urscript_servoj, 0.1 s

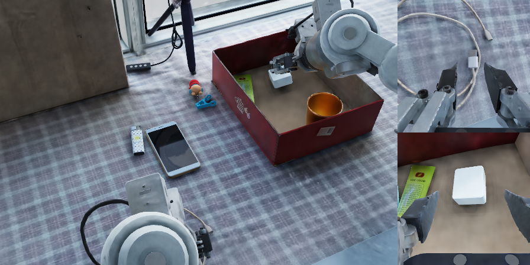R joints -18 51 -10 89 94 -41 60, 679 -289 78, 66 -12 -74, -22 -98 -3, 70. L joints 44 -38 9 -138 -114 37 -71, 355 94 70, 44 -29 -85, -23 -95 21, 27. Camera 13 220 719, 63 -27 -72, -40 -92 0
servoj([-0.3058, 0.8953, -0.1680, 1.5532, 1.6445, -0.7078, 1.0557]) # right
rq_move(62) # right
servoj([0.7594, -0.6556, 0.1587, -2.4054, -1.9871, 0.6519, -1.2359]) # left
rq_move(180) # left

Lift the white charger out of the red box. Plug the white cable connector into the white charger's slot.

servoj([-0.2440, 0.9015, -0.2320, 1.4899, 1.6709, -0.6897, 1.0578]) # right
rq_move(63) # right
servoj([0.6900, -0.6634, 0.2300, -2.3813, -2.0221, 0.6297, -1.2623]) # left
rq_move(183) # left
